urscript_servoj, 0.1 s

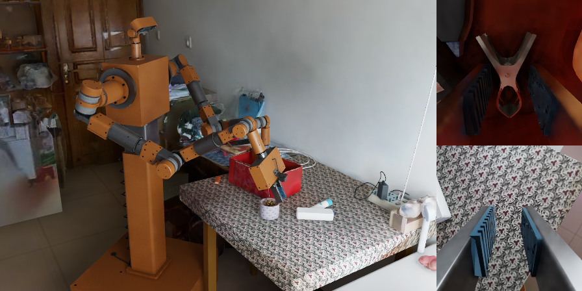R joints 156 -90 -83 -55 -3 96 4, 720 -295 175, 43 4 -90, -13 -99 -10, 21. L joints -125 -106 121 -70 -3 108 95, 553 170 20, 3 6 -100, -77 64 1, 31. Camera 995 -1672 873, -33 88 -34, 94 35 0
servoj([2.7291, -1.5775, -1.4485, -0.9593, -0.0526, 1.6755, 0.0715]) # right
rq_move(194) # right
servoj([-2.1823, -1.8432, 2.1170, -1.2257, -0.0448, 1.8813, 1.6636]) # left
rq_move(167) # left

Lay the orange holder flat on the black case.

servoj([2.7483, -1.5748, -1.4448, -0.9354, -0.0538, 1.6811, 0.0704]) # right
servoj([-2.1843, -1.8438, 2.1156, -1.2338, -0.0454, 1.8906, 1.6637]) # left
rq_move(165) # left
